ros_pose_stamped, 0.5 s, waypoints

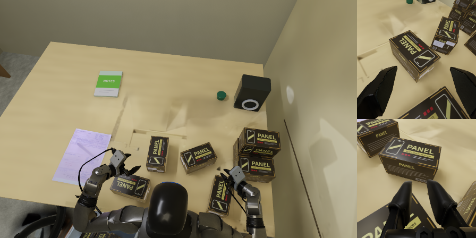R 238 -219 146, 65 61 -44, 69 -72 2, 20. L 235 187 200, 61 -64 -47, -68 -72 11, 71. Camera -100 -15 1121, 53 2 -85, 8 -100 2
right_pose: {position: {x: 0.2380, y: -0.2189, z: 0.1463}, orientation: {x: -0.787, y: -0.319, z: -0.493, w: 0.190}}
right_gripper: {position: 0.0205}
left_pose: {position: {x: 0.2354, y: 0.1870, z: 0.2000}, orientation: {x: 0.805, y: -0.291, z: 0.460, w: 0.234}}
left_gripper: {position: 0.0714}

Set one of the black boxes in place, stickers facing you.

right_pose: {position: {x: 0.2782, y: -0.2057, z: 0.1238}, orientation: {x: -0.760, y: -0.389, z: -0.486, w: 0.186}}
right_gripper: {position: 0.0021}
left_pose: {position: {x: 0.2536, y: 0.1240, z: 0.1752}, orientation: {x: 0.796, y: -0.345, z: 0.429, w: 0.253}}
left_gripper: {position: 0.0700}
